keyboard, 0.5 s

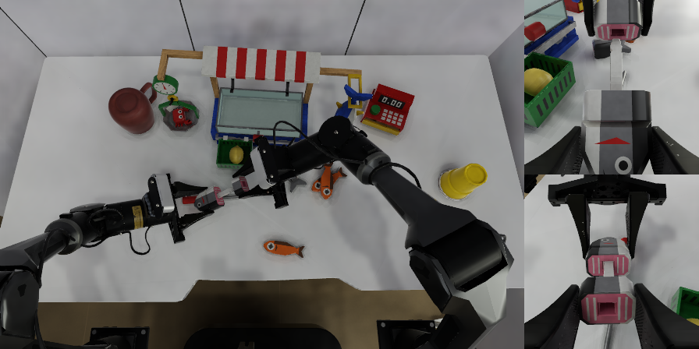R -39 650 190, -80 56 -22, -29 -3 96, 37. L -122 703 169, 87 41 28, 29 3 -96, 46. Camera 757, 0 95 31, 100 0 0

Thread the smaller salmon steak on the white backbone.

R> a9 f7 s2 x6 L> x11
